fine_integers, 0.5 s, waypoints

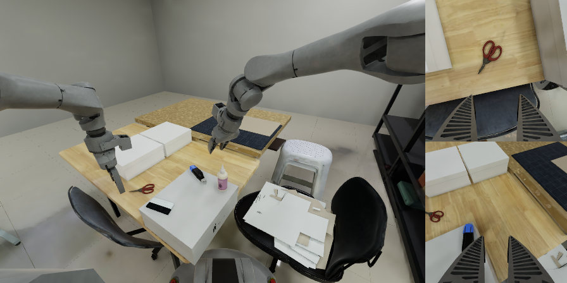R 413 24 217, 44 25 -86, 50 -87 0, 49. L 300 438 122, 0 0 -100, -73 -68 0, 90. Base. Camera -233 26 628, 87 2 -50, 1 -100 -2
41320,2391,21736,-28079,-7467,-7622,4857,30002,43803,12229,-28751,12546,-10,8976,0,0,0

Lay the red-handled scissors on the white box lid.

41334,2408,21723,-28064,-7443,-7633,5020,29993,43816,12223,-28738,12563,-7,9036,0,0,-483
